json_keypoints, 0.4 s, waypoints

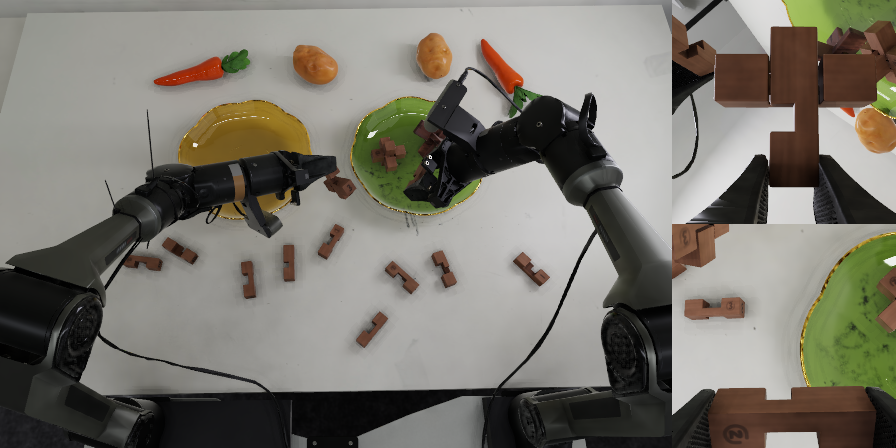R 337 -135 180, 15 52 -84, 85 -50 -15, 61. L 360 13 181, 35 -88 -34, 50 48 -73, 17. Camera 0 0 850, 37 -1 -93, -2 -100 0
{"right": {"points": [318.8, -196.7, 281.0, 303.1, -114.6, 186.0, 371.6, -155.1, 173.8]}, "left": {"points": [318.4, 117.7, 221.0, 369.3, 21.6, 167.0, 350.8, 3.8, 194.1]}}

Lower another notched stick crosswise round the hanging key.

{"right": {"points": [301.1, -122.7, 295.6, 297.3, -24.4, 218.7, 353.2, -61.3, 200.2]}, "left": {"points": [318.5, 117.7, 221.1, 365.7, 17.8, 172.8, 354.8, 7.5, 188.7]}}
